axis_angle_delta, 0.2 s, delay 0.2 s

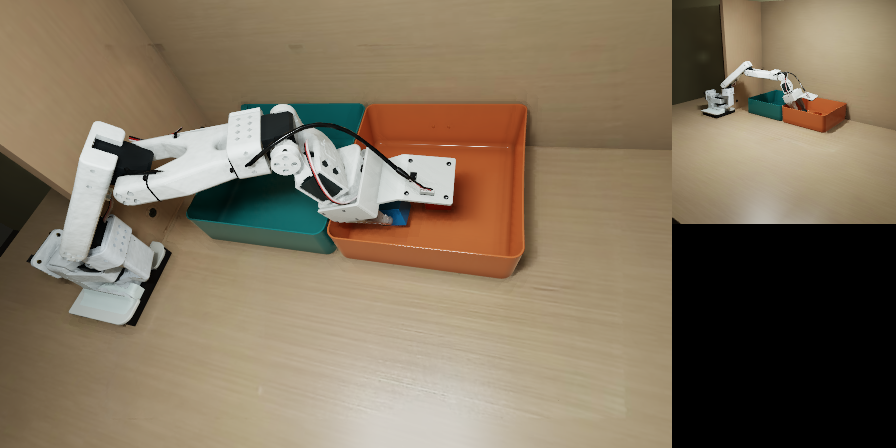R 312 130 40, 43 14 -89, -1 -99 -15, 32. Camera 403 -98 396, -33 46 -82, 94 25 -24

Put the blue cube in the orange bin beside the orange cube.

position: 0.1 0.7 -0.7; rotation: -0.13 0.30 0.94 0.2; gripper: 0.0
